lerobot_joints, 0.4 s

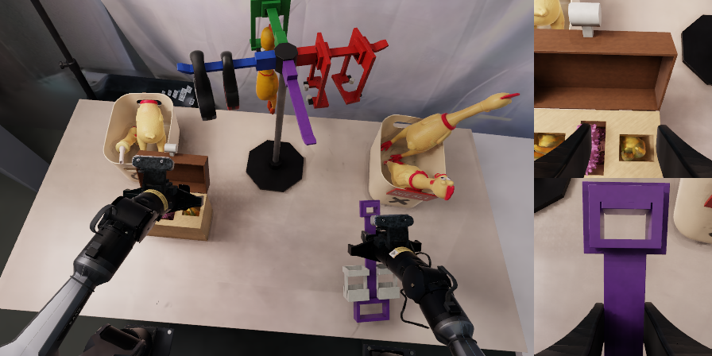R joints 7 70 -30 17 19 -15, 291 -244 152, 60 15 -79, 16 -98 -6, 26. L joints -19 77 -57 12 43 -24, 330 233 236, 60 0 -80, 0 -100 0, 49. Camera 53 10 902, 44 2 -90, 9 -100 2
{"right_j1.pos": 7.1, "right_j2.pos": 70.3, "right_j3.pos": -30.5, "right_j4.pos": 17.0, "right_j5.pos": 18.7, "right_j6.pos": -14.9, "right_grip.pos": 26, "left_j1.pos": -19.1, "left_j2.pos": 77.2, "left_j3.pos": -57.4, "left_j4.pos": 12.4, "left_j5.pos": 43.0, "left_j6.pos": -23.8, "left_grip.pos": 49}

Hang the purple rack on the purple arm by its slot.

{"right_j1.pos": 17.0, "right_j2.pos": 59.4, "right_j3.pos": -23.4, "right_j4.pos": 20.6, "right_j5.pos": 2.0, "right_j6.pos": -16.8, "right_grip.pos": 0, "left_j1.pos": -24.8, "left_j2.pos": 74.1, "left_j3.pos": -47.3, "left_j4.pos": 17.7, "left_j5.pos": 38.7, "left_j6.pos": -33.5, "left_grip.pos": 50}
